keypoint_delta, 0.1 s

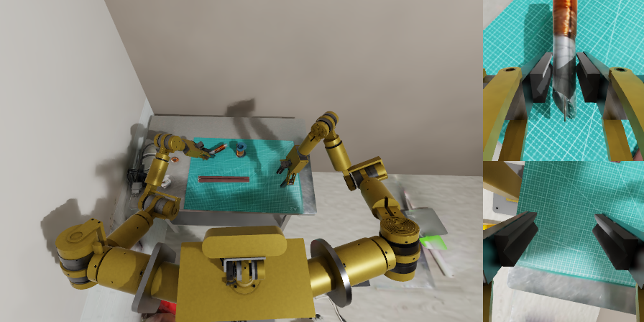R 192 1098 547, -25 97 -5, -17 0 99, 61. L -168 1213 762, 47 81 34, 57 0 -82, 26. Camera 1252, 0 86 51, 100 0 0

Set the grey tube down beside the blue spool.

R500500500501500496499500504 L500513500491501511508501487
